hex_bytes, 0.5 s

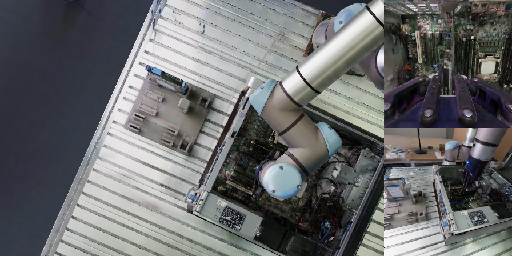R 200 1340 -61, 1 100 2, 44 -2 90, 16. Camera 1494, 0 100 4, 100 0 0

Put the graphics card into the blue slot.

7FE7FE8C9800800800FEC
